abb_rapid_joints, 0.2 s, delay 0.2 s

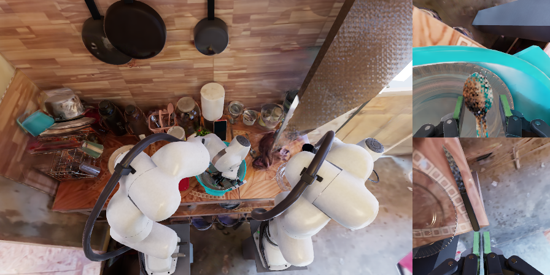R joints -93 -12 41 -153 11 144 -43, 246 -620 140, -1 -4 -100, -28 -96 4, 7. L joints -22 9 -28 -135 7 122 93, 263 -25 99, -21 31 -93, -51 78 37, 49. Camera -91 28 1210, 49 0 -87, -5 -100 -2
T_ROB_R: MoveAbsJ [-92.7,-12.0,40.7,-152.6,10.8,144.2,-42.6], vmax, fine, tool0;
T_ROB_R: g_MoveTo 7.5;
T_ROB_L: MoveAbsJ [-22.2,9.2,-28.1,-135.4,7.4,121.7,92.8], vmax, fine, tool0;
T_ROB_L: g_MoveTo 49.2;

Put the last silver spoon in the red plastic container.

T_ROB_R: MoveAbsJ [-92.5,-17.2,39.0,-147.4,14.8,132.9,-36.3], vmax, fine, tool0;
T_ROB_R: g_MoveTo 3.0;
T_ROB_L: MoveAbsJ [-22.2,10.2,-27.9,-135.6,7.9,123.0,91.3], vmax, fine, tool0;
T_ROB_L: g_MoveTo 49.3;
